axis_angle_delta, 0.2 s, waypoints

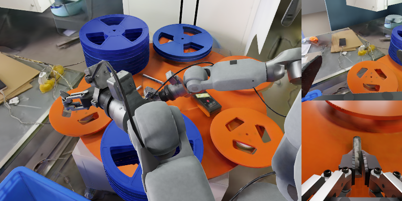R 587 -12 24, 58 59 -56, 71 -70 0, 12. L 547 220 388, 95 -13 -27, -13 -99 1, 100. Camera 102 478 808, 43 -54 -72, -79 -62 -1

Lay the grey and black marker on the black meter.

right position: -0.7 -0.6 1.5; rotation: -0.01 0.17 -0.99 0.1; gripper: 0.0
left gripper: 10.0
